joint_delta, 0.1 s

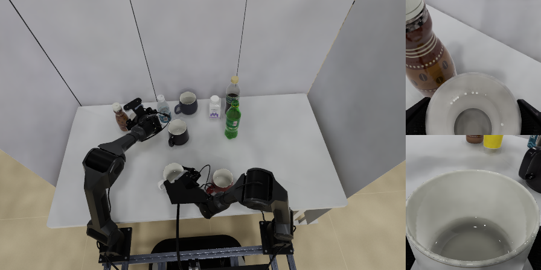R joints 79 110 -38 44 -53 -20, 209 74 55, 70 63 -35, 67 -74 2, 90. L joints -28 114 -81 62 52 -99, 482 239 92, 61 46 -65, 60 -80 -1, 73. Camera -184 -35 975, 54 -1 -84, -4 -100 -1

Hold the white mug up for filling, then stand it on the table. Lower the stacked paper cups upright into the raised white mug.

R462414502411576493470 L488415520471509583498
